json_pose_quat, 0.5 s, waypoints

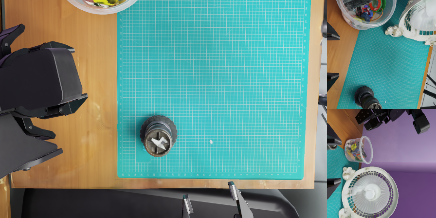R 278 -66 161, 96 26 -13, 26 -97 0, 51. L 427 114 133, 13 -48 -87, -97 -26 0, 52. Camera 453 6 712, -12 -2 -99, 1 -100 2
{"right": {"position": [0.278, -0.066, 0.161], "rotation": [0.085, -0.745, -0.100, -0.654], "gripper": 0.051}, "left": {"position": [0.427, 0.114, 0.133], "rotation": [0.158, 0.766, -0.589, 0.204], "gripper": 0.052}}

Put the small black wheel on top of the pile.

{"right": {"position": [0.274, -0.072, 0.162], "rotation": [0.084, -0.747, -0.100, -0.652], "gripper": 0.052}}
